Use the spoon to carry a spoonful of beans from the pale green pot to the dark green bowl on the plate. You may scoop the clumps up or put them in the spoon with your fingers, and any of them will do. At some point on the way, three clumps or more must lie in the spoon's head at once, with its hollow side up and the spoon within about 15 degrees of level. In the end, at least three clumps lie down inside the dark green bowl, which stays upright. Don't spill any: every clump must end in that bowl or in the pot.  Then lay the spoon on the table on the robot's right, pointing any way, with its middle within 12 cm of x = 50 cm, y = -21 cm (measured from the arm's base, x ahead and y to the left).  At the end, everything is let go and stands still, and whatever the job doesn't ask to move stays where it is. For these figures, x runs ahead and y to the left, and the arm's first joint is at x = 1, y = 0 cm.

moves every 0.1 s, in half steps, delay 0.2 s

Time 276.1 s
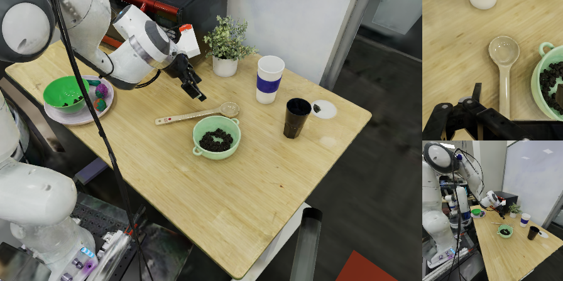C552 R493689446559581503518491402088e416565361

hold
hold
hold
hold
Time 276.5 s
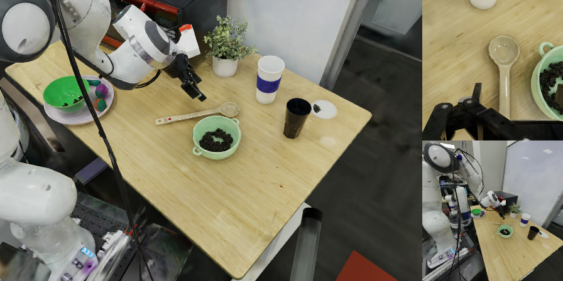C552 R493689446559581503518491402088e416565361

hold
hold
hold
hold
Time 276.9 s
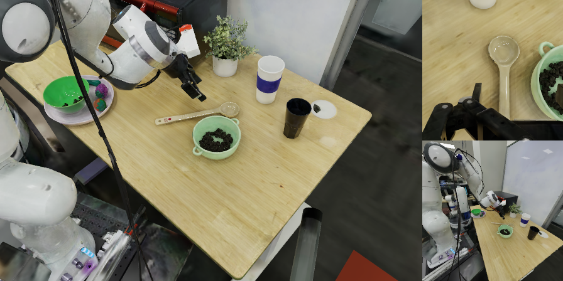C552 R493689446559581503518491402088e416565361

done
